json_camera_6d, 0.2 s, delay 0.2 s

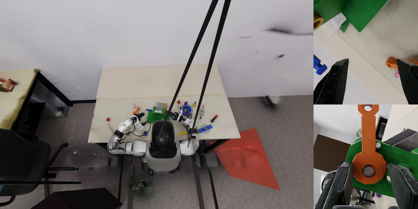R 73 60 1094, -90 -41 14, 7 18 98, 38. L -126 90 1125, 38 -20 90, -73 54 43, 52. Camera 1119, -1 -49 -87
{"right": {"position": [0.073, 0.060, 1.094], "rotation": [0.424, -0.896, 0.136, 0.071, 0.182, 0.981], "gripper": 0.038}, "left": {"position": [-0.126, 0.090, 1.125], "rotation": [0.571, 0.819, -0.058, -0.726, 0.536, 0.431], "gripper": 0.052}}

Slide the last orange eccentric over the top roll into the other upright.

{"right": {"position": [0.070, 0.060, 1.095], "rotation": [0.422, -0.895, 0.141, 0.067, 0.186, 0.980], "gripper": 0.000}, "left": {"position": [-0.157, 0.089, 1.146], "rotation": [0.370, 0.921, 0.122, -0.908, 0.331, 0.255], "gripper": 0.052}}
